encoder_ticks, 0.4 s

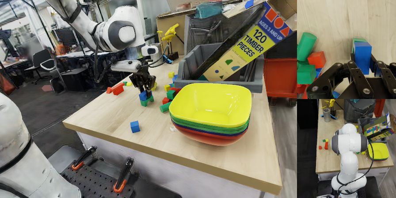R joints 1 4 -7 -140 2 144 0, 483 -57 51, 0 0 -100, 16 99 0, 31. Camera -24 -416 356, 72 50 -48, 47 -86 -19
2057,2095,1964,458,2069,3688,2047,31

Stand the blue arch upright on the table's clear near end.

2058,2051,1959,467,2058,3637,2053,0
